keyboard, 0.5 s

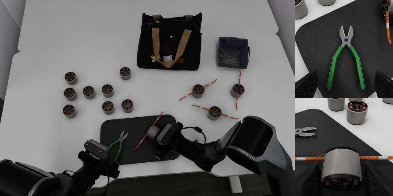R 13 868 282, -72 47 51, 58 0 82, 58. L -143 856 202, 33 72 60, 88 0 -48, 72. Camera 897, -1 90 44, 100 1 0

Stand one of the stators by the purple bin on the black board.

R> d1 r23 s2 k9 q1 l11 z6 L> x1
